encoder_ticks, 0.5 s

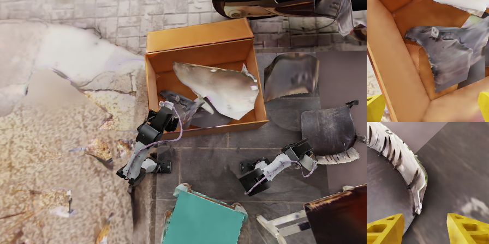R joints -58 54 26 -26 31 67, 52 -555 93, -17 -70 -70, -75 56 -37, 41. L joints -33 79 108 -90 -15 -10, 249 197 342, 53 -4 -84, -29 -95 -14, 89. Camera 13 11 1443, 18 8 -98, 1 -100 -8
1386,2663,2345,1748,2399,2805,41,1670,2952,3277,1028,1878,1935,89

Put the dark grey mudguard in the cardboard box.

1386,2663,2345,1748,2399,2805,41,1670,2939,3268,1033,1882,1928,90
